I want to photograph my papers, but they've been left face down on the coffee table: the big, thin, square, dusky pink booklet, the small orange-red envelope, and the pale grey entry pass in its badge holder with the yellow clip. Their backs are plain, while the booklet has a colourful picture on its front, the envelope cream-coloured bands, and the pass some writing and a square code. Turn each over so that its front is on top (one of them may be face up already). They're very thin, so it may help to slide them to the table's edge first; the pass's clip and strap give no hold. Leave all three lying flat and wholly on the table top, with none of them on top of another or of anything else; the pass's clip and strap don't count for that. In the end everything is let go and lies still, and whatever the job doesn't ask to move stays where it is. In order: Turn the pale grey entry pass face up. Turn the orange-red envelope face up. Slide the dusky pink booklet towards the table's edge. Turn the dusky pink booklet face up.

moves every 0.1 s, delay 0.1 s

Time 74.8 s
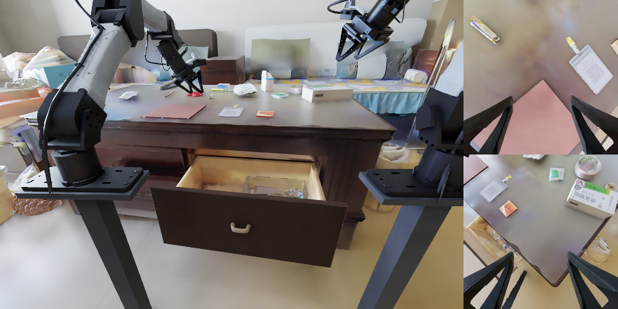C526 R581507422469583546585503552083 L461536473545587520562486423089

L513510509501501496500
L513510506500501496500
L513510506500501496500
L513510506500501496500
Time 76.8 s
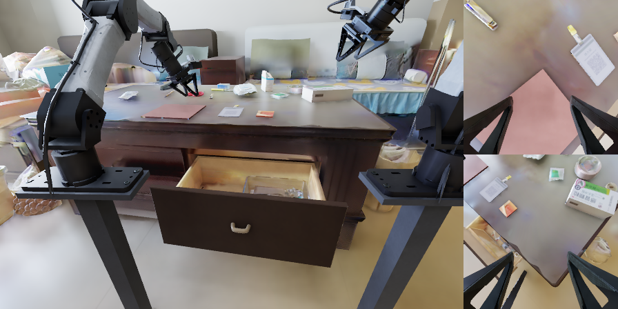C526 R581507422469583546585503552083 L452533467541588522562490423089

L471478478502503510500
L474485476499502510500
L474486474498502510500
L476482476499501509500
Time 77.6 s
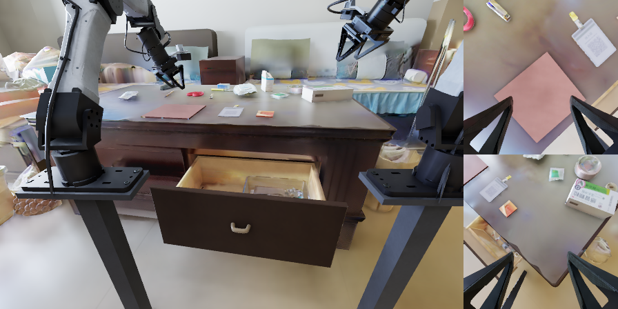C526 R581507422469583546585503552083 L445529463535591523562496422089

L482485479499501507500
L483484480499501507500
L485484481499501506500
L488486483500501505500
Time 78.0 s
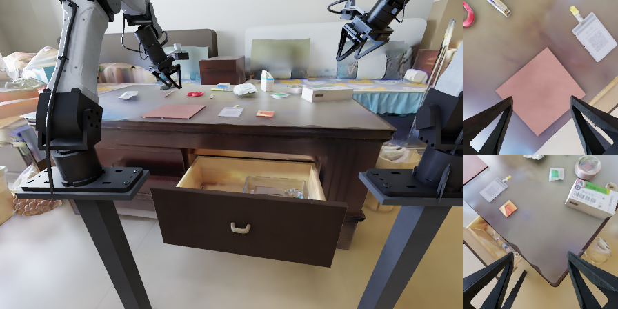C526 R581507422469583546585503552083 L442528461533592522562497421089

L489487484499501505500
L489488485499501505500
L490487486500501505500
L490487486500501505500
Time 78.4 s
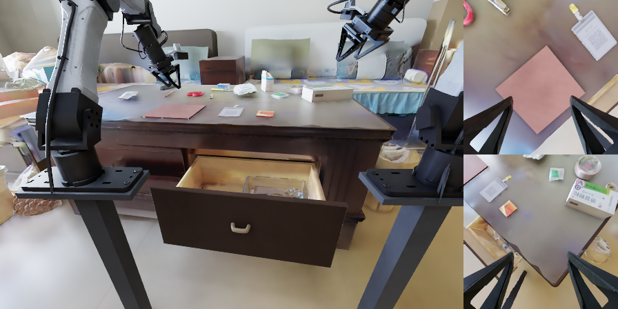C526 R581507422469583546585503552083 L442528460532592521561497421089

L491488488500501504500
L494492491
L497499495
L499504497
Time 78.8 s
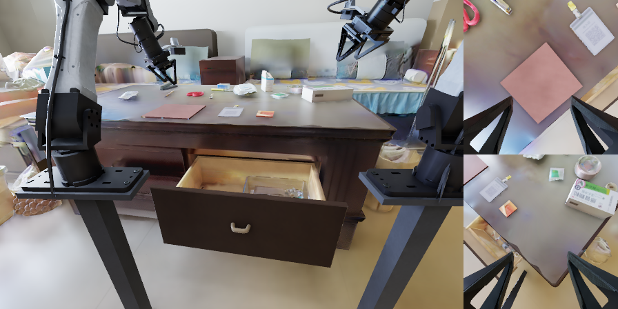C526 R581507422469583546585503552083 L439523457529593522561500421089

L501505499
L501503500
L501503501
L501503501
L501503501
L501503501
L501503501
L501502501
L501502501
L501503501
L501502501
L514505507499499496500
L528508514499499492500
L531509517499499491500
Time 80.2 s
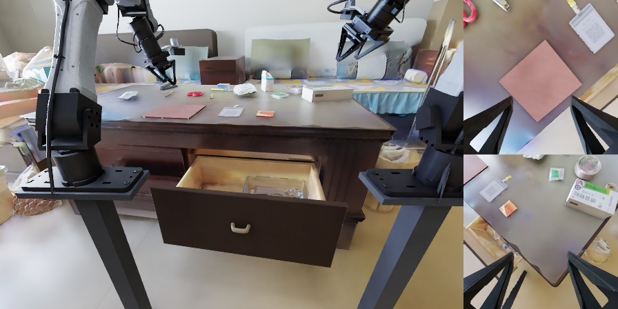C526 R581507422469583546585503552083 L440525457529593521561499421089

L541508522500499489500
L546504525501499487500
L542500524502498488500
L541504525502498487500
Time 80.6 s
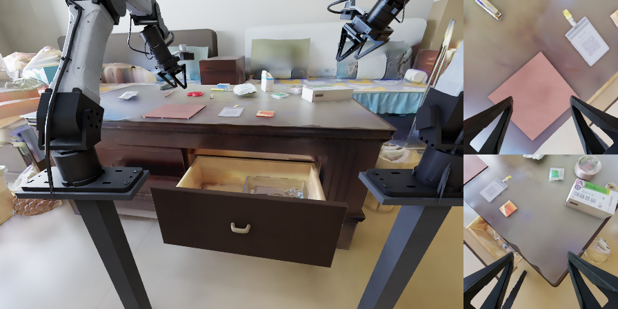C526 R581507422469583546585503552083 L452529463537591518561491421089

L539506525502498487500
L537507527503498488500
L529503522503498490500
L522504519503499492500
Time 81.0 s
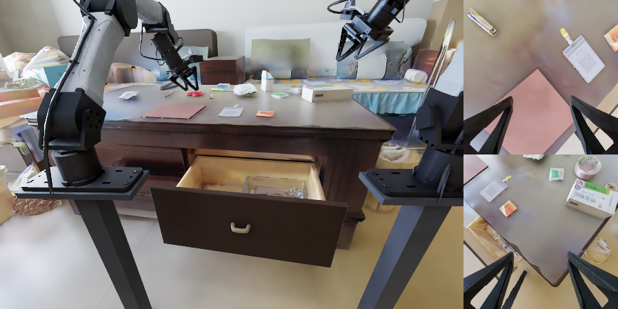C526 R581507422469583546585503552083 L459533467543589518561486422089

L516504519504499494500
L513506520504499494500
L512508518503499495500
L513507517503500495500
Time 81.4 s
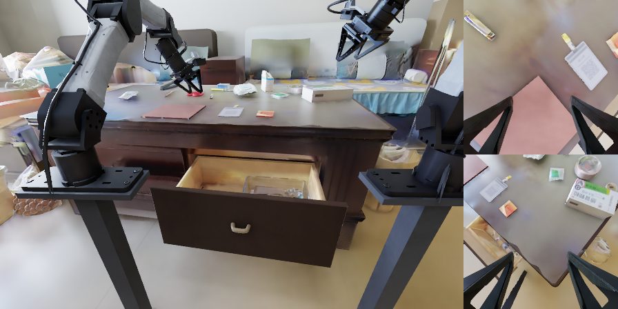C526 R581507422469583546585503552083 L460536469545588518562485423089

L512504516504500495500
L512503515504500496500
L512503515504500496500
L513504515504500496500
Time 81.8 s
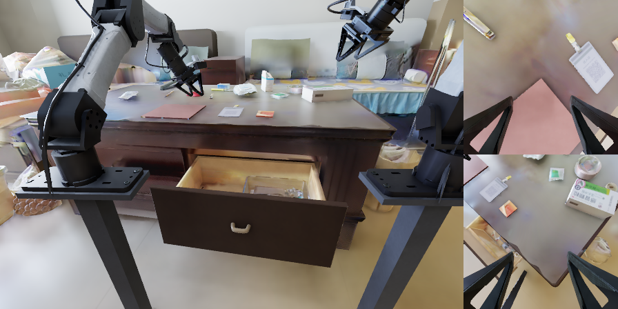C526 R581507422469583546585503552083 L461539471545587518562485423089

L512502513503500496500
L512499511503500496500
L511497510504500496500
L511496508503500496500
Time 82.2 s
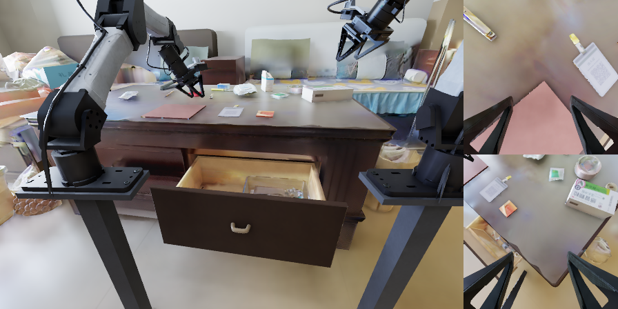C526 R581507422469583546585503552083 L461540473545587519562485423089

L511497508503501496500
L511497507503501496500
L510497507503501497500
L507499505502500498500
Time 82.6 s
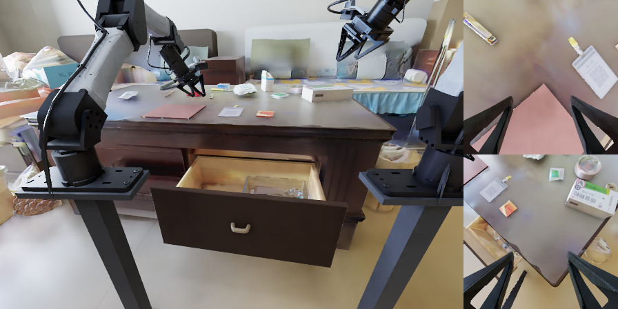C526 R581507422469583546585503552083 L463539474547586520561485422089

L503499504
L500500503
L499500502
hold
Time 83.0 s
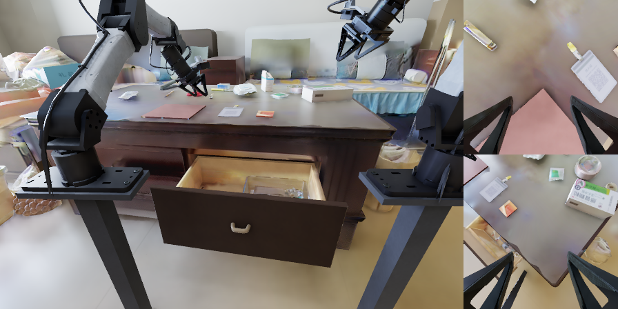C526 R581507422469583546585503552083 L464539475548585521561485422089

hold
L498500499
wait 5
L488494491500500503500
L477488483500501506500
L468479476500501508500
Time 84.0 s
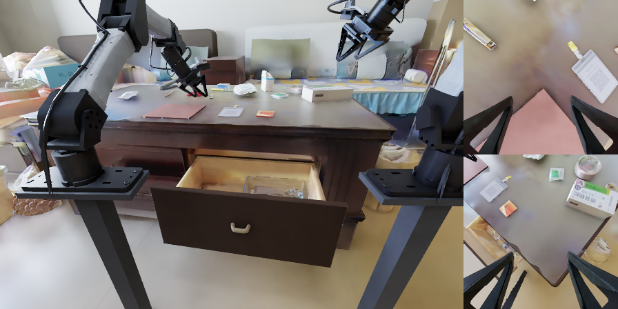C526 R581507422469583546585503552083 L464543472547586517561482423089

L459461478505501510500
L455451479507501512500
L458454478507502512500
L469468480504503510500
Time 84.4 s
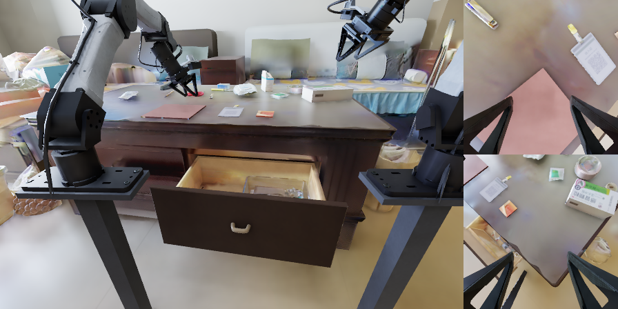C526 R581507422469583546585503552083 L453534467541588522563490423089

L474479478501503510500
L476485478499502509500
L476484477499502509500
L477479479500502508500
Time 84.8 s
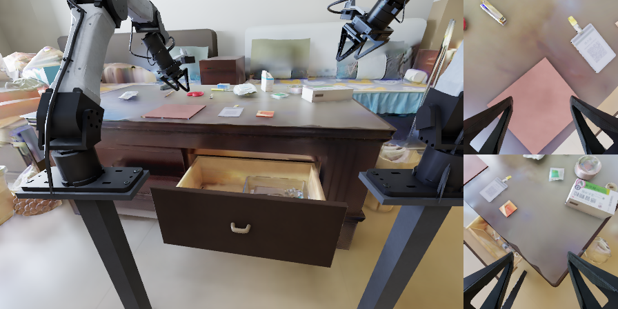C526 R581507422469583546585503552083 L448532464537590521562493422089

L479477482501501508500
L482478483501501507500
L484482483500501507500
L485484483499502506500
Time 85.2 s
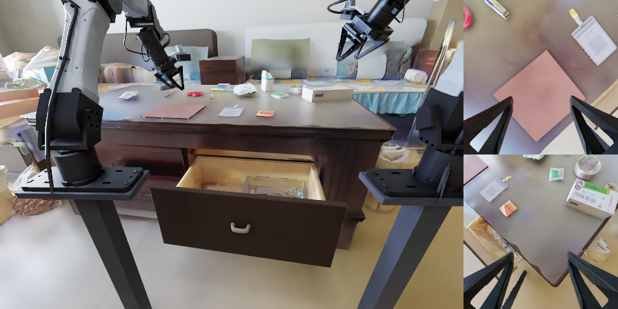C526 R581507422469583546585503552083 L444529462534591522562496422089

L484484483499501506500
L484483483499501506500
L486483484500501506500
L489483486500501505500
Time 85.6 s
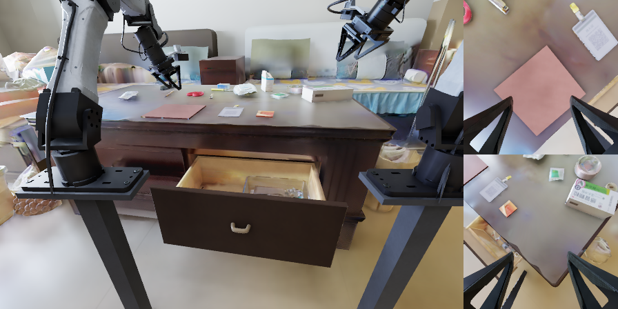C526 R581507422469583546585503552083 L442529460532592522562497422089

L491485487500501504500
L491486488500501504500
L491486488500501504500
L491487488500501504500
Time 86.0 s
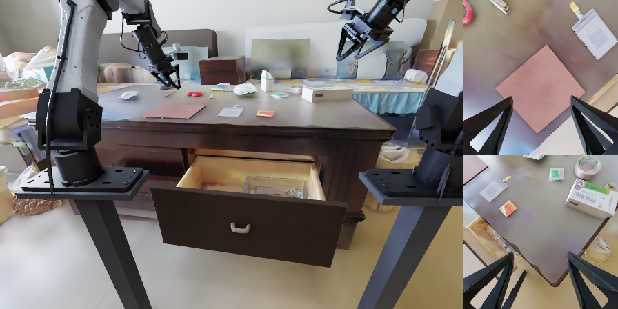C526 R581507422469583546585503552083 L441527459531593521561498421089

L493487490500501503500
L495492493
L498499496
L500503498
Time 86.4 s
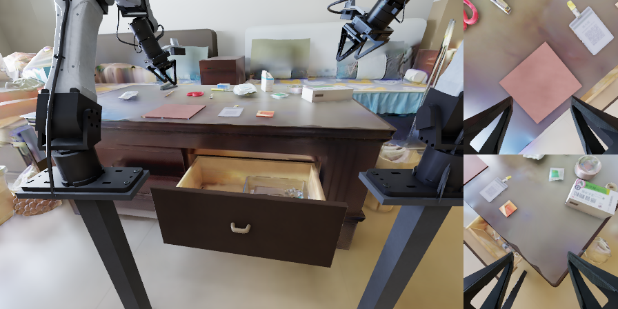C526 R581507422469583546585503552083 L440524457529593522561500421089

L500504500
L501503500
L501503501
L501503501
L501502501
L501502501
L501502501
L501502501
L501502501
L500502501
L501502501
L512508509500499497500
L523515517499499494500
L532520524499499492500
